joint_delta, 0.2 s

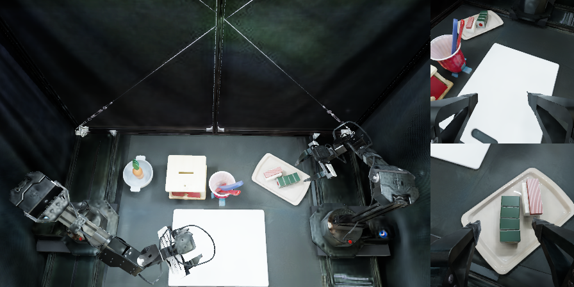R joints -96 -2 45 45 79 -137, 203 -337 115, -30 71 -64, 93 36 -3, 63. L joints -31 -5 26 -128 -54 97, -85 63 208, 33 -66 -67, -90 -43 -1, 63. Camera -218 20 1235, 43 -2 -90, 1 -100 2

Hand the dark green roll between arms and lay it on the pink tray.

R501481484498513519501 L500500500500500500501
